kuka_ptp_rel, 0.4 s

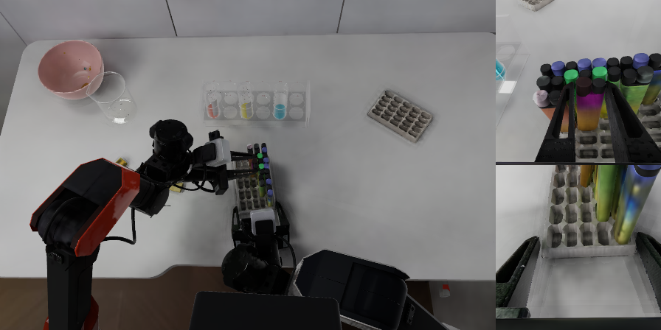R joints 69 127 -42 -51 -55 33, 277 10 14, 92 14 -36, 14 -99 -2, 78. L joints -25 124 -49 -53 -52 28, 352 21 74, 17 -95 -26, -98 -13 -14, 22. Camera 8 -15 868, 40 5 -92, 3 -100 -4

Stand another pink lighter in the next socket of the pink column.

R: GRIP(66.0)
L: PTP_REL {A1 0.79, A2 1.25, A3 -0.15, A4 -2.02, A5 -1.62, A6 -2.43}
L: GRIP(0.0)
